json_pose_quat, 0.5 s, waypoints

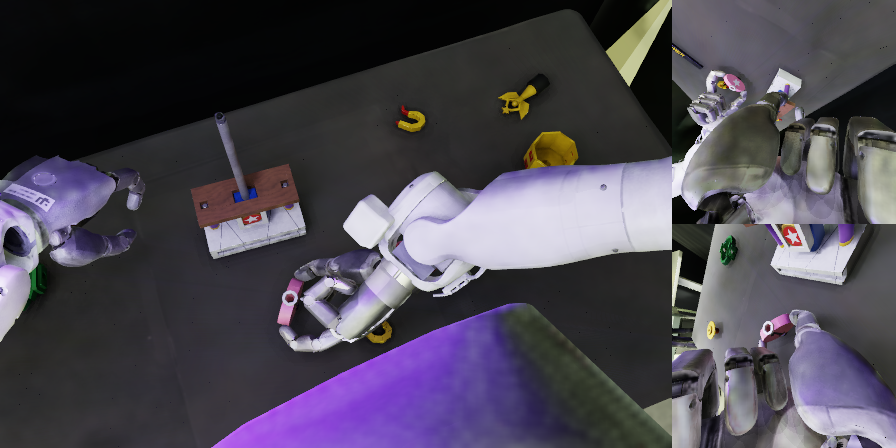R 392 4 52, 53 69 -50, 80 -61 1, 57, tips -36 -62 204, -33 -130 202, -14 -76 99, 6 -79 90, 22 -88 79. L 525 150 145, 7 -21 -98, 91 -40 15, 24, tips -43 80 195, -40 110 195, -18 73 100, 1 74 93, 22 80 85. Camera 187 29 789, 35 -14 -93, -37 -93 0
{"right": {"position": [0.392, 0.004, 0.052], "rotation": [0.218, -0.773, -0.387, -0.452], "gripper": 0.057, "thumb": [-0.036, -0.062, 0.204], "index": [-0.033, -0.130, 0.202], "middle": [-0.014, -0.076, 0.099], "ring": [0.006, -0.079, 0.090], "little": [0.022, -0.088, 0.079]}, "left": {"position": [0.525, 0.150, 0.145], "rotation": [0.106, 0.835, 0.539, -0.030], "gripper": 0.024, "thumb": [-0.043, 0.080, 0.195], "index": [-0.040, 0.110, 0.195], "middle": [-0.018, 0.073, 0.100], "ring": [0.001, 0.074, 0.093], "little": [0.022, 0.080, 0.085]}}

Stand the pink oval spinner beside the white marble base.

{"right": {"position": [0.392, 0.003, 0.043], "rotation": [0.218, -0.779, -0.379, -0.450], "gripper": 0.014}, "left": {"rotation": [0.106, 0.834, 0.540, -0.030], "index": [-0.040, 0.110, 0.194]}}
